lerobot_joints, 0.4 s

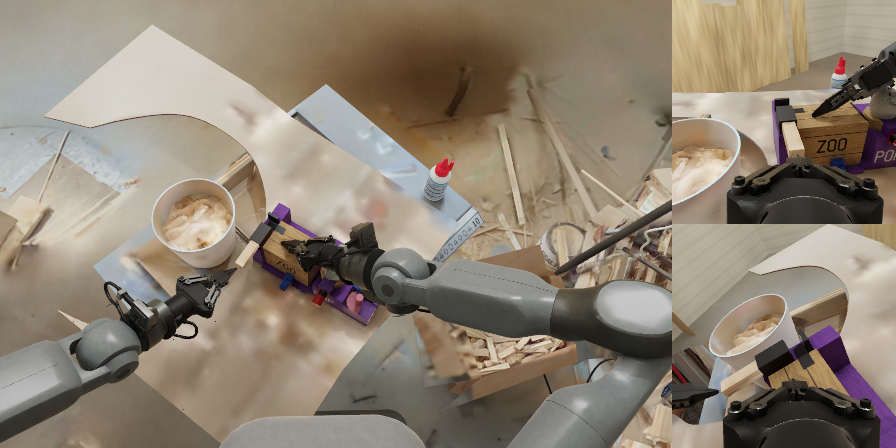R joints 35 42 -90 110 119 -3 9, 525 43 99, 45 71 -54, 59 -70 -41, 0. L joints 125 16 -60 -123 -74 -5 -9, 466 140 105, 67 -60 -43, -68 -74 -3, 0. Camera 70 -43 1113, 44 -2 -90, -3 -100 1
{"right_j1.pos": 35.0, "right_j2.pos": 42.3, "right_j3.pos": -89.8, "right_j4.pos": 109.8, "right_j5.pos": 118.5, "right_j6.pos": -3.5, "right_j7.pos": 9.2, "right_grip.pos": 0, "left_j1.pos": 125.2, "left_j2.pos": 16.0, "left_j3.pos": -60.4, "left_j4.pos": -123.0, "left_j5.pos": -74.3, "left_j6.pos": -5.3, "left_j7.pos": -8.7, "left_grip.pos": 0}

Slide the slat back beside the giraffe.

{"right_j1.pos": 34.9, "right_j2.pos": 42.5, "right_j3.pos": -90.0, "right_j4.pos": 109.7, "right_j5.pos": 118.7, "right_j6.pos": -3.7, "right_j7.pos": 9.4, "right_grip.pos": 0, "left_j1.pos": 126.2, "left_j2.pos": 18.4, "left_j3.pos": -61.4, "left_j4.pos": -121.9, "left_j5.pos": -75.9, "left_j6.pos": -6.3, "left_j7.pos": -9.6, "left_grip.pos": 0}
